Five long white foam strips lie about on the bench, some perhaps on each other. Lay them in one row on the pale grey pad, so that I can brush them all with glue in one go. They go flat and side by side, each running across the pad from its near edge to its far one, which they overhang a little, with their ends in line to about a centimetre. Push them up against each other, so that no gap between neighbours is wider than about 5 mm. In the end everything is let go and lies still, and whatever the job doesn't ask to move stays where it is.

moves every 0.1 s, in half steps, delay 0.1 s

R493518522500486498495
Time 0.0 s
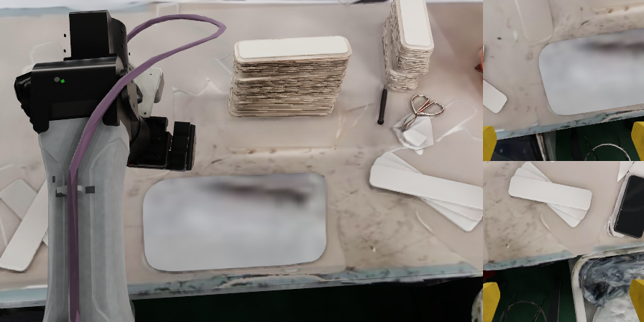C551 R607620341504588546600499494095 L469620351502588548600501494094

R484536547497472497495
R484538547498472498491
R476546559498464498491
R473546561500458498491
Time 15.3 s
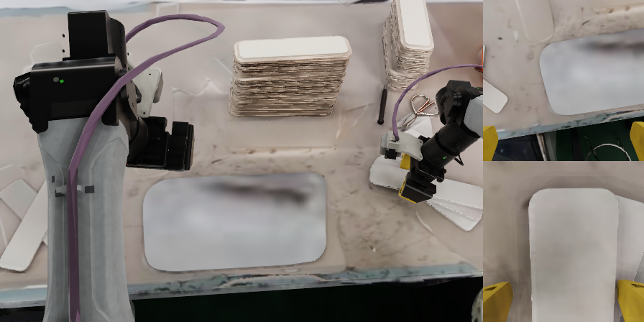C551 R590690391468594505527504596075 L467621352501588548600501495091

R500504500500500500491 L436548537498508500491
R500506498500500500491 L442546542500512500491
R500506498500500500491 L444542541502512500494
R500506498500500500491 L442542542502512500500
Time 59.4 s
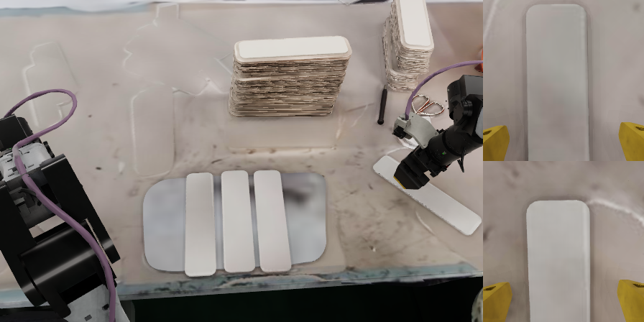C551 R593684394476593528572498569077 L406684371470591528564498576076

R502508500 L501516494
R502512498 L503518493495502497500
R502514498496502501500 L503518495
R502510498 L503516495495502497500
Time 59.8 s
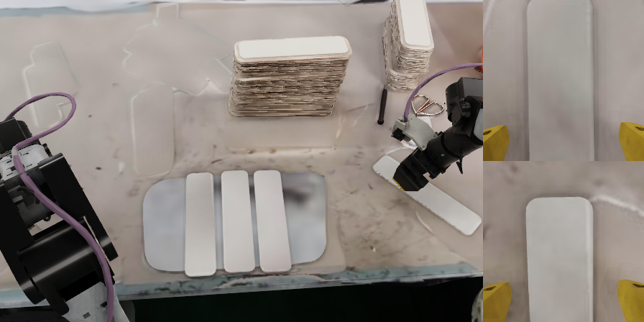C551 R593686394476593527572499569077 L406686370471592527564498577076

R502514498496502501500 L503518495495502497500
R502514498496502501500 L505520493495502497500
R502512498 L503516493
R502514498496502501500 L505516493495502497500
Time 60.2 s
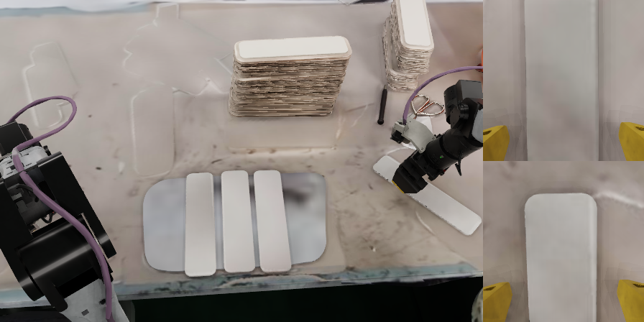C551 R593688394475594525572500569077 L406688370472593525564498577076

R502514498 L505520493495502497500
R502514498496502501500 L507520492495502495500
R502516498 L507520492495502495500
R502516498494502501500 L507520492495502495500
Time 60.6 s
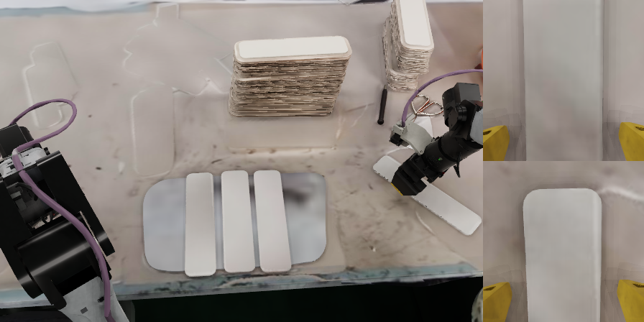C551 R593690393475594524572502569077 L406691369473593524564499577076

R502514498 L507516494495502497500
R502516498 L507518494495504497500
R501514496496502501500 L507518494495504497500
R501512496 L507516494495504497500
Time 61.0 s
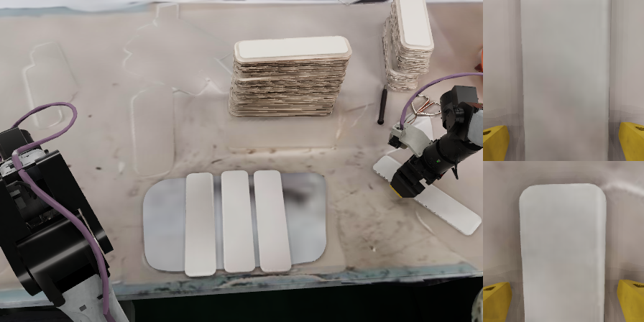C551 R593692393475594522572503569077 L406693369474594522564499577076

R501518494494502501500 L509520494495504497500
R501522494494502501500 L509524494493504495500
R500500500500500500500 L500500500500500500500
L500500500
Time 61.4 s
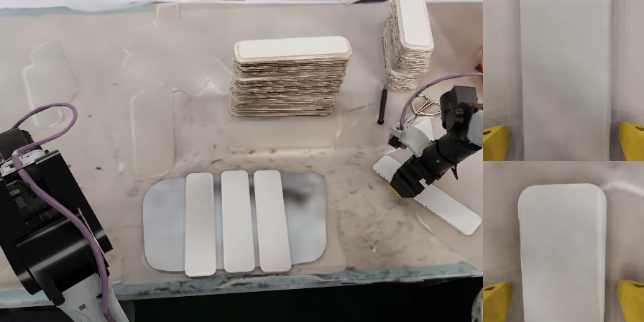C551 R593692393475594522572503569077 L406693369474594522564500577076

hold
hold
R500502500500500500495 L503502497500500500495
R500502500500500500495 L503504497500500500495
R500504500500500500491 L503504497500500500491
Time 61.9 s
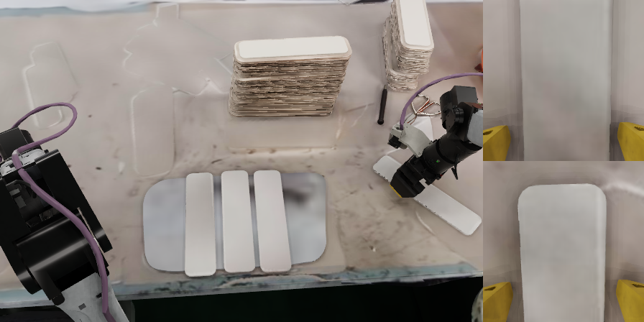C551 R593692393475594522572503569074 L406693369473594522563500577074

R500504500500500500491 L503504495498500498491
R500504500500500500491 L505506495498500498491
R500504498500500500491 L505506495498500498491
R500504498500500500491 L505506495498500498491
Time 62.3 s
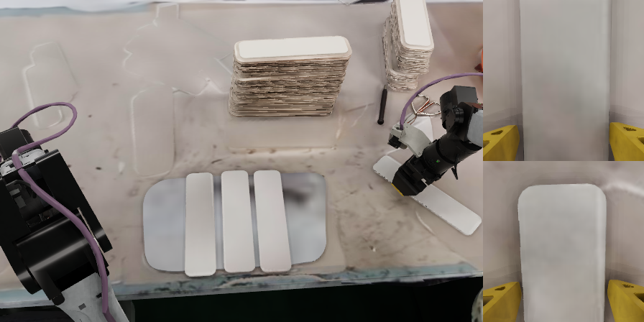C551 R593692393475594522572503569061 L406693370473594523563500577061

R500504498498500500491 L505506495498500498491
R500504498498500500491 L505506495498500498491
R500504498498500500495 L505506495498500498495
R500504500500500500495 L505506495498500498495
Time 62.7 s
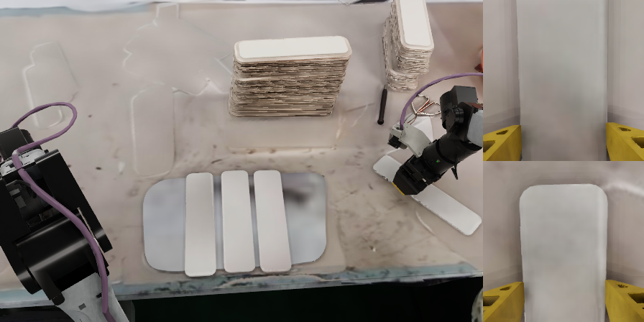C551 R593692393475594522572503569057 L406693370473594523563500577057

R500504500500500500495 L505506495498500498495
R500504500500500500506 L505506495498500498506
R500504498 L505506495
R500504498 L505506495
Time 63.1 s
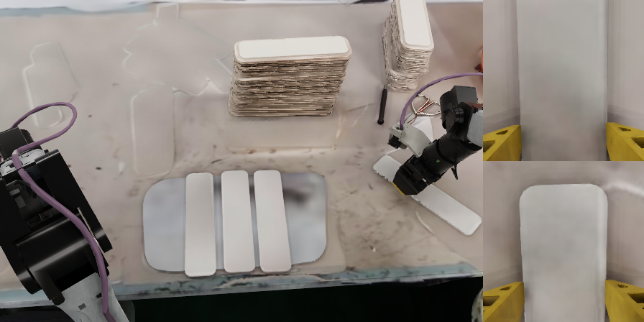C551 R593692393475594522572503569057 L406693370473594523563500577057

R500504498 L505506495
R500504498 L505504495
R499504496 L503504495
R500504498 L503504495
R499504496 L503504495
R500504498 L503504495
R500504498 L503504495
R502504498 L503504495
R502504498 L503504495
R499504496 L503504495
R500504498 L503504495
R499504496 L503504495
R499504496 L503504495
R500504498 L503504495
R502504498 L503504497
R501504496 L503504497
R499480496 L503478497
R499454496 L503454495
R471432496500516502500 L533432499502514500500
R441414494501530506500 L562410501506530499500
R419418487501538506500 L579406507513538501500
R406424484503542505500 L589412521519544504500
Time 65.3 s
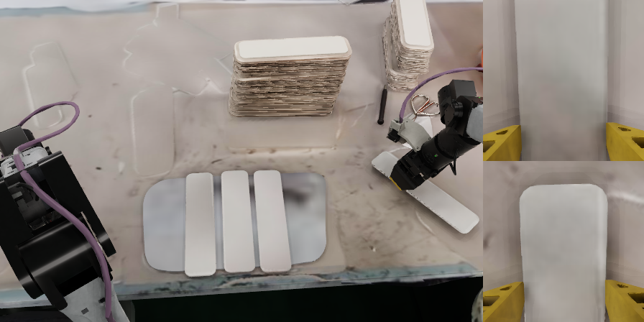C551 R589687393474594522577506564057 L411690366477595519567501574057

R423444484503540503500 L578428528521540504500
R434462488503544503500 L578446528521538502500
R438470495506546501500 L578450528521538502500
R442470498508544500500 L570450532523536503500
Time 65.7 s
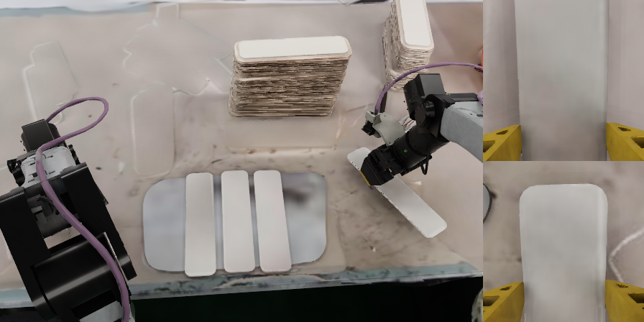C551 R574682389475594523585510551057 L425685365482595524579499561057

R433466500511542502500 L574446539528538504500
R428464506513544503500 L575446541530538506500
R438466505513542503500 L570450540529536504500
R435472504513544503500 L575452541529538504500
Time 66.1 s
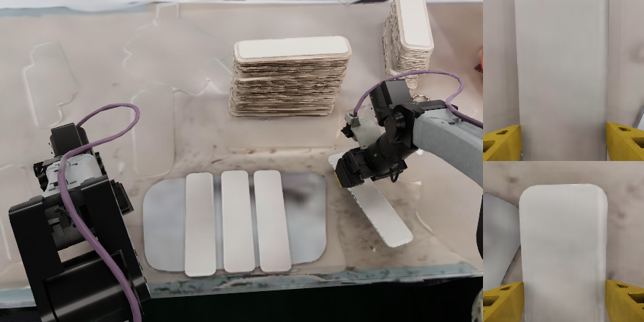C551 R561683387478594526593512536057 L438685364488595529588497547057

R440474505513544503500 L571454544529536504500
R444474506515544501500 L571456542529536502500
R463470510515534501500 L548454541527526502500
R474476512515530501500 L538454541527522502500
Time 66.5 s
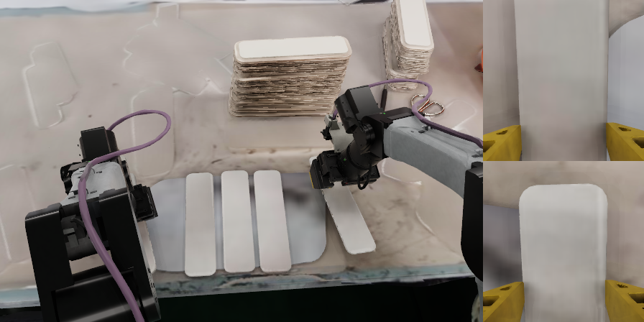C551 R549684385481594529597513521057 L449685364494594533594495533057

R480482513513528501500 L533456540527520502500
R480486511512526499500 L537456539527522500500
R479488509510522500500 L535456537527520500500
R479490507510518500500 L529454539527518500500
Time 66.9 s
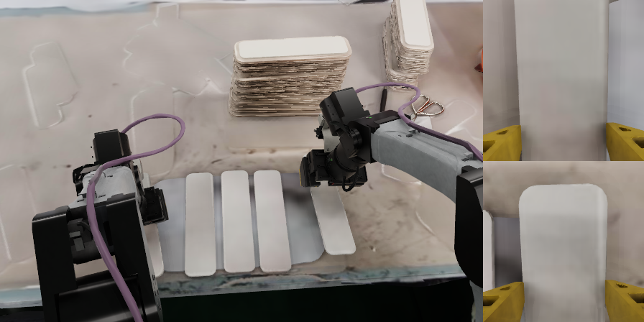C551 R544683385483593532598514511057 L454686365496594535596494526057

R485494507510516498500 L525454540527516500500
R490496510510516498500 L525454540525516501500
R490498510508516498500 L525454538525516501500
R488500509508514498500 L525454538525516501500
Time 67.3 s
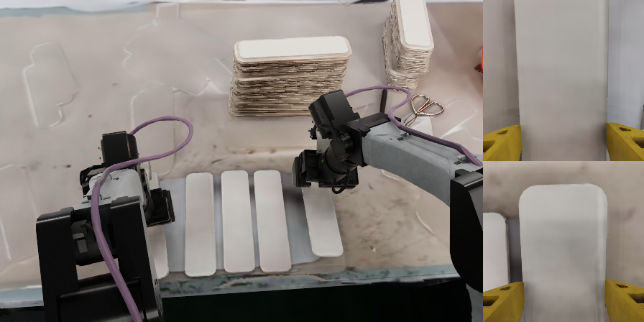C551 R541683384484593534599515506057 L458686365498593536597494521057

R492500510507512496500 L520454536525512501500
R496498511507510496500 L514452536525510501500
R501496512509508496500 L510452537524508499500
R501494514509506496500 L508452535522508499500
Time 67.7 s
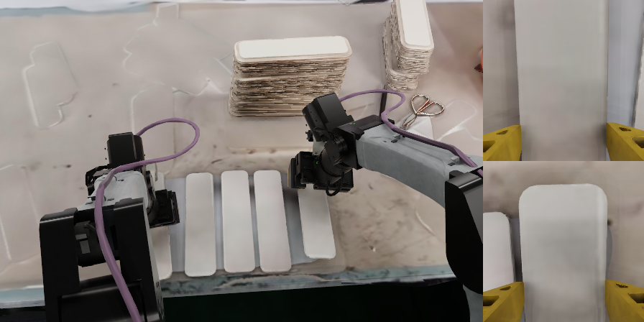C551 R539684384485593534599515502057 L460687365499593537598494519057

R501494514509504496500 L508452535522508499500
R501494512509504496500 L506452536522508499500
R501494512507504496500 L506452536522508499500
R501494512507504496500 L506452536522508499500
R503494512507504496500 L506452536522508499500
R503494512507504496500 L506452536523508501500
R501494512507504496500 L503456534521506502500
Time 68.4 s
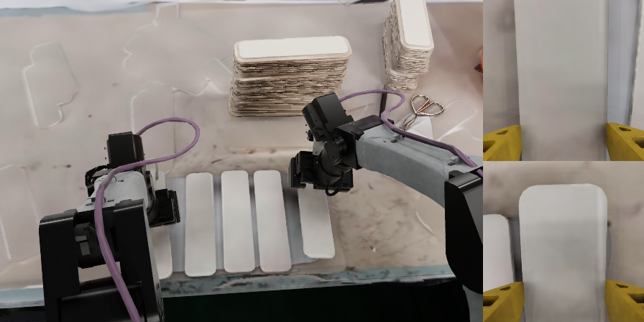C551 R539684384486593535599515501057 L460685366500592539598493517057

R503494512507504496500 L502466528516504500500
R503494512507504496500 L503478522510502500500
R501494512507504496500 L502480520510502500500
R501494512507504496500 L502480520510502500500
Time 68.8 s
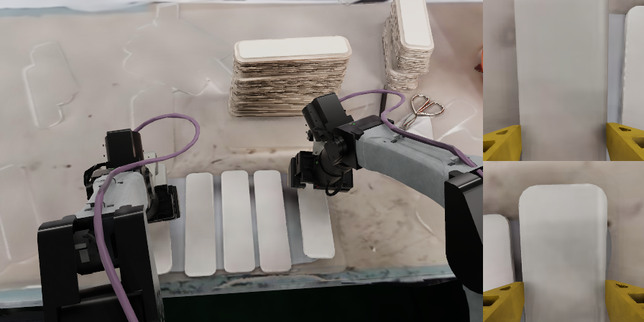C551 R539684384486593535599515501057 L460683367501591542598492516057

R503494512507504496500 L502480520510502500500
R501492512507504496500 L502480518508502500500
R501492512507504496500 L502480518508502500500
R503492512509504496500 L502480518508502500500
R501492512509504496500 L501480516508502500500
R501492512507504496500 L502480518508502500500
R503492512507504496500 L502480518508502500500
R501492512507504496500 L502480518508502500500
R501492512507502496500 L502480518508502500500
R503492512507502496500 L502480518508502500500
R501492512507502496500 L501480516508502500500
R501492512507504496500 L501484514506502501500
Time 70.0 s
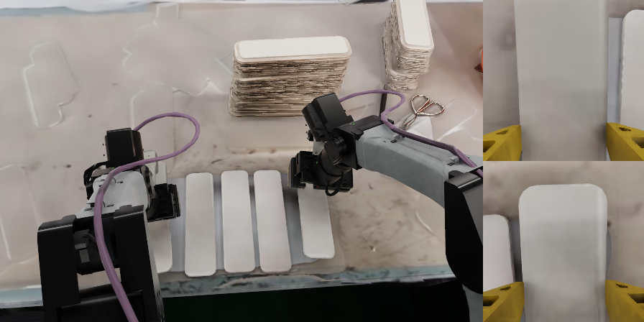C551 R539684384486593535599515501057 L460682368501590543598492515057

R501492512507504496500 L500488510
R501492512507504496500 L499494506
R503492512507502496500 L499494504
R503492512507502496500 L501496504
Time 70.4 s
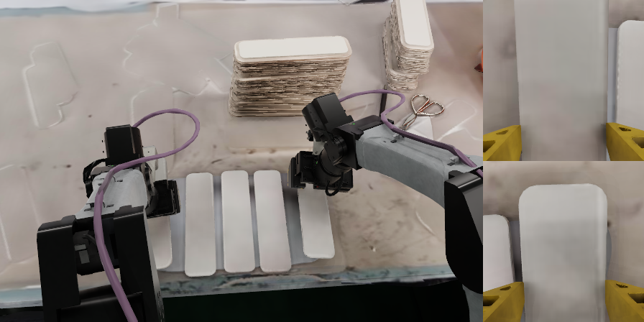C551 R539684384486593535599515501057 L460681369501589545599491515056

R500492510507502496500 L500496502
R500492510508502498500 L500496502
R496496509507502496500 L503502503
R493500508505500497500 L507506503500504500500
R493500506505500497500 L507508505
R493502506 L509514502
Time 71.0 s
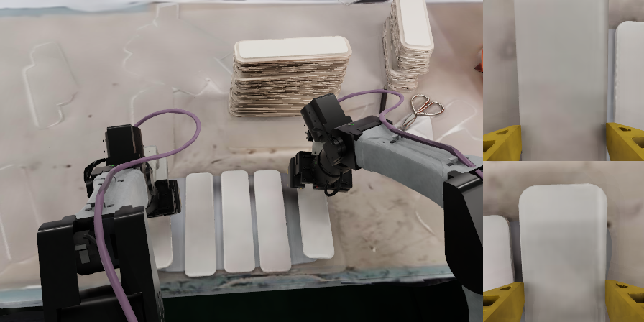C551 R539684384486593535599514501057 L461681370501589545599491514056

R493502506505500497500 L511518502496504501500
R493502506505500497500 L510520500496504501500
R493504504505498497500 L509526496494504499500
R493506504 L507532496492504500500
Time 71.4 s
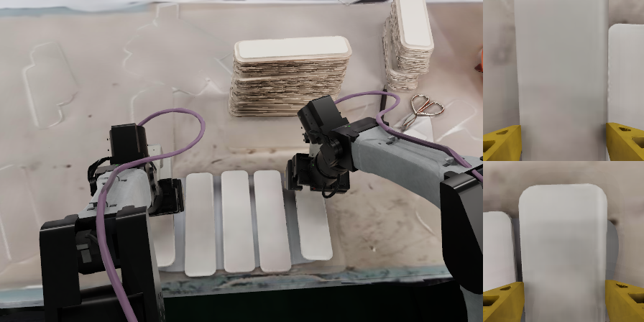C551 R538685384486593535599514502057 L463681370502589546599492512056

R493504506 L507534494492504500500
R493508504503498495500 L509536494490504500500
R494512499 L511536494490504500500
R494510501 L508534492492504500500
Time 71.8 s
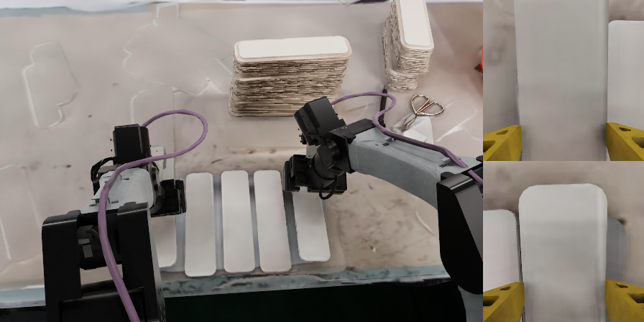C551 R537686383486593535599514503057 L464682371503589545599492510056

R494504501503498495500 L508536492492504500500
R494504501 L508536492492504500500
R497504503 L510538490490504500500
R498508502503498495500 L507542486488502501500
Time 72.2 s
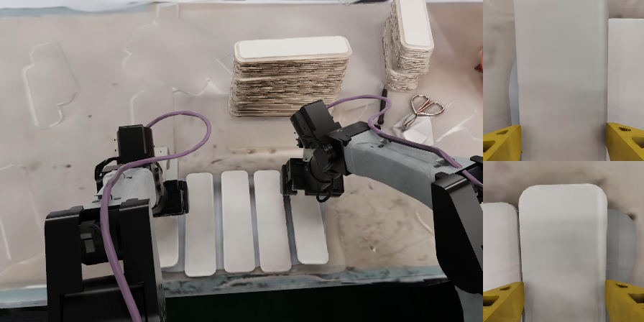C551 R535687382486593533599513504057 L465684371503589545599492508056

R501512504 L505544485485500499500
R501512504501500496500 L500542484487500499500
R503514503 L500542484487500499500
R502516502501500494500 L500540484487500499500
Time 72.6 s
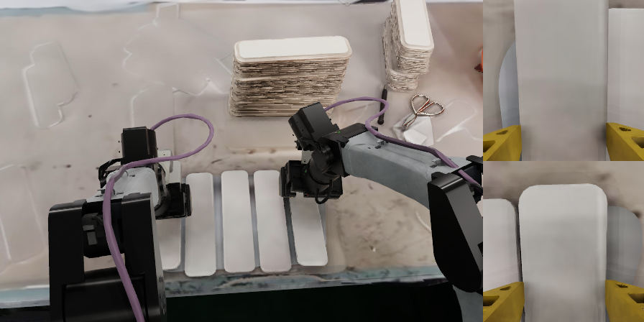C551 R535689382487594532599513504057 L466686371504590543599492507056

R503512503 L500540484488500501500
R503512503 L500542482485500499500
R503512503501500496500 L500544482485500499500
R502512502 L500540482487500499500
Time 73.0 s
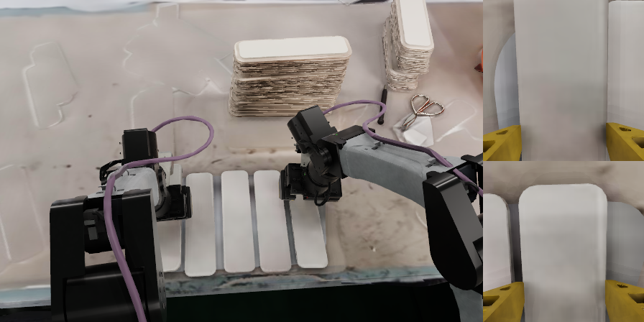C551 R535691382487594531599512504057 L466688371505591541599492508056

R502516502501500494500 L500540482487500499500
R500500500500500500500 L500500500500500500500
L500500500
hold
